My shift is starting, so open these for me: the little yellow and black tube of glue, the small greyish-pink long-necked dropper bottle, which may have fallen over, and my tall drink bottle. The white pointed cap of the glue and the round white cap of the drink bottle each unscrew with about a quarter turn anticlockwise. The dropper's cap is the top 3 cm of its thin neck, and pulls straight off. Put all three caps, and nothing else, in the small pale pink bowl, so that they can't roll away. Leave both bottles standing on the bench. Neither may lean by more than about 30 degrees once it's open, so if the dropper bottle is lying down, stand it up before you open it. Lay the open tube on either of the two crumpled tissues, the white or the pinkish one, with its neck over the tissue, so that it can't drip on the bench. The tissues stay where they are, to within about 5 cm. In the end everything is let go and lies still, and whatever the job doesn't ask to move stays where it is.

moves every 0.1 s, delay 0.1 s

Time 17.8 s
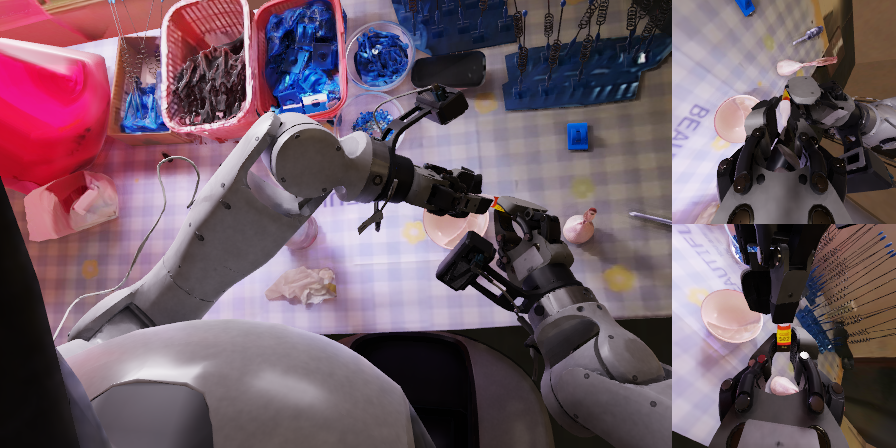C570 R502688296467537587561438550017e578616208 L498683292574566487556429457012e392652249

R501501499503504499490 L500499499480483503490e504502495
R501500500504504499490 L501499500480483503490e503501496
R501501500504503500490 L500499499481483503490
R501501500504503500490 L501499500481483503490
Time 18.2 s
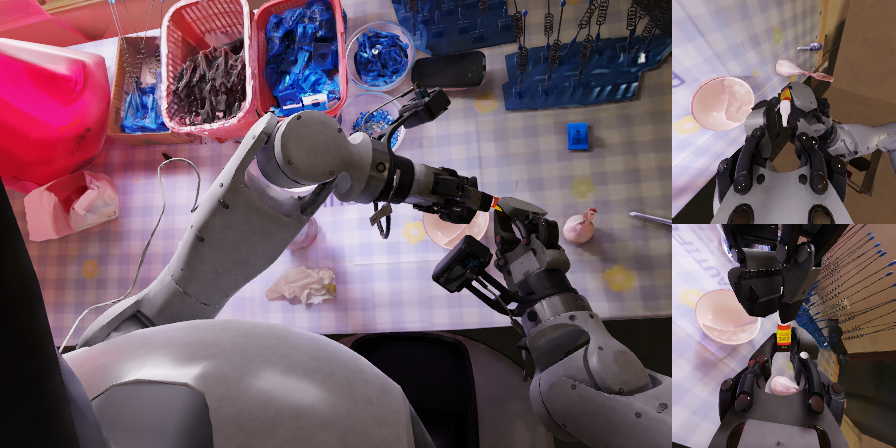C570 R503689296472534590562435544017e576620206 L498683292574566487566425494012e395653246

R499499500504503500490 L501499499480483503490
R499498500504504500490 L502499500480483503490
R499498500503502500490e494507490 L498497500488490501490
Re495504490 L495495500497497500490
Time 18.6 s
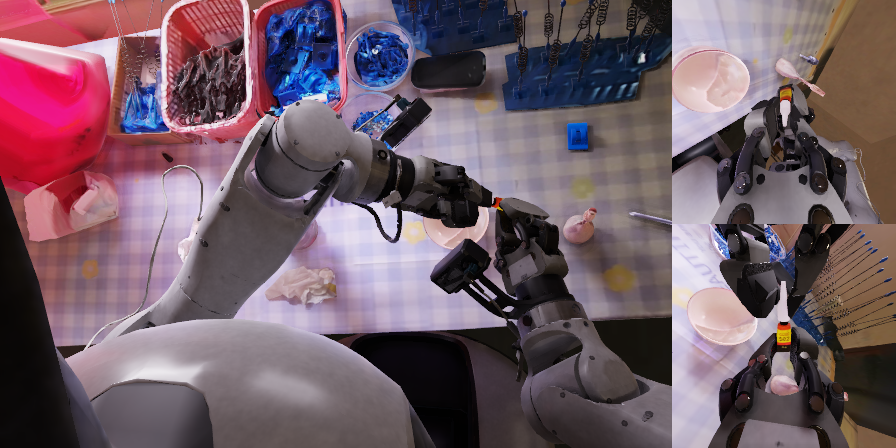C570 R503689296476530592563433539017e574623204 L499682292574566486567431526012e398654243

L493494501
L494494501
R498498500 L495496501
R499498501 L496496501
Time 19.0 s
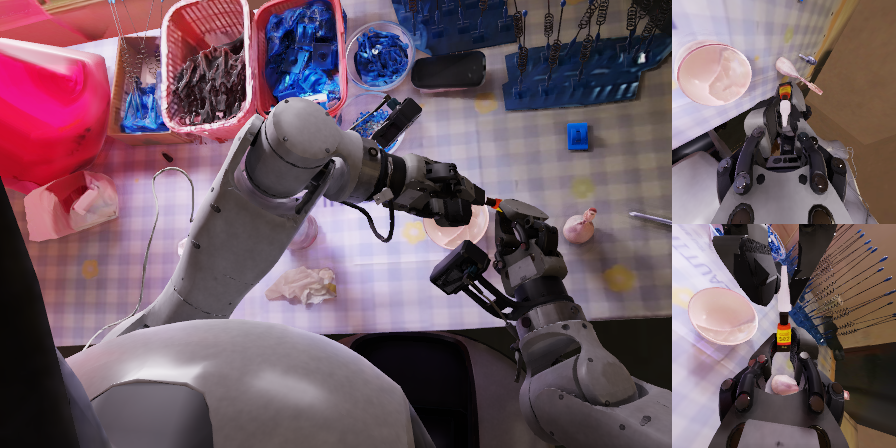C570 R503689296476530592564433538017e573623202 L496680293574566487567431527012e397654243

L496496500
L496495500
Re497502493 L496496500
Re497501493 L498497500
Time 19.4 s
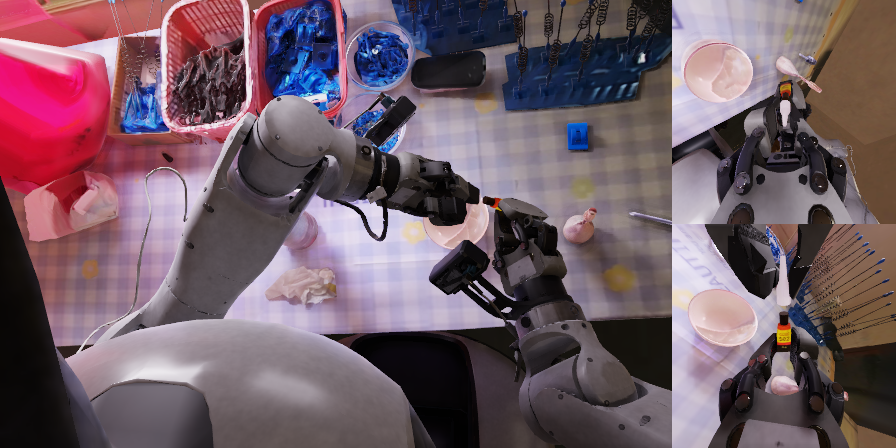C570 R503688296475529592563433538017e573624202 L495679293574566487567431526012e396654243

hold
hold
hold
hold
hold
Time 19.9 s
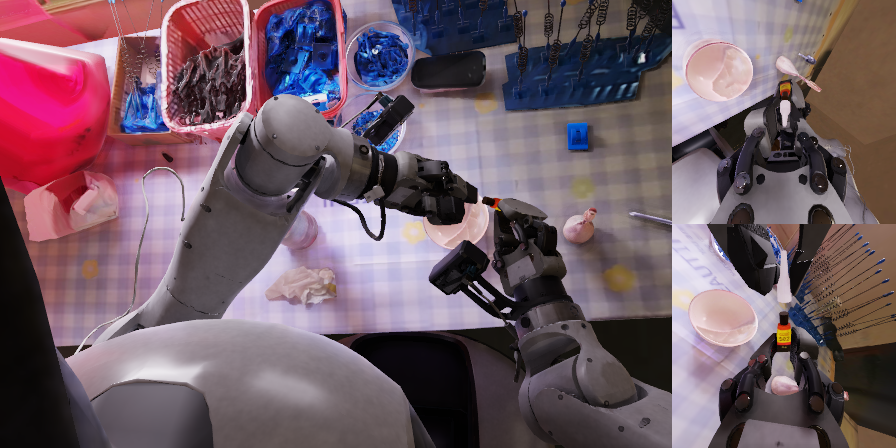C570 R503689296476529592564433538017e572624201 L495678293574566487567430526012e396654243

hold
hold
L498504501503503501490
L495508503506505503490
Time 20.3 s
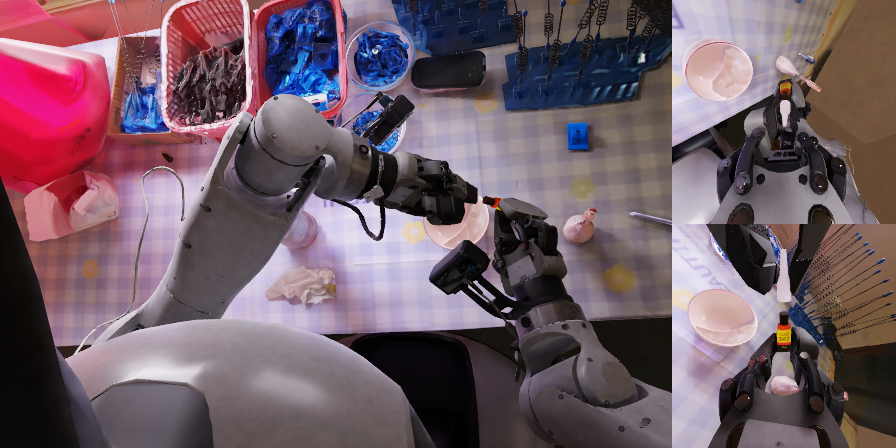C570 R503689296476529592564433538017e572624201 L494678293574566486567430524012e395654244

L492513504510507506490
L492514504513509508490
L492514503514510509490
L493513502515510509490
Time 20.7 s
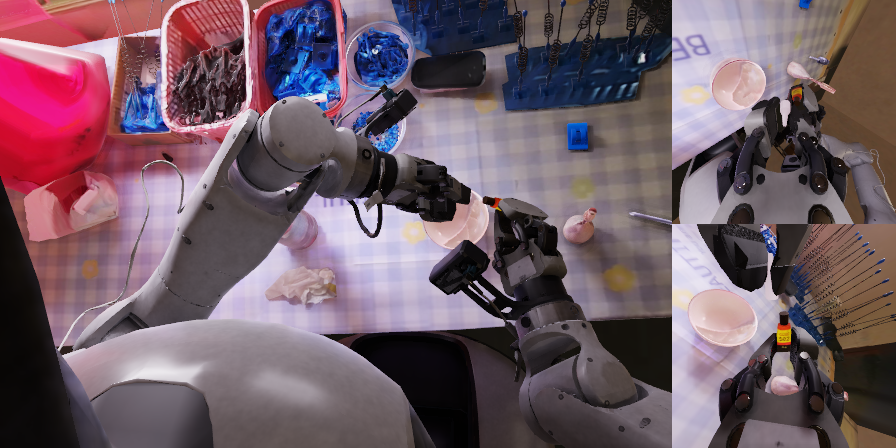C570 R503689296476529592564433538017e572624201 L491684295566575490575435505012e392653248

L493512501515510509490
L495510501514509509490
L496510501514509510490
L497510501515510509490
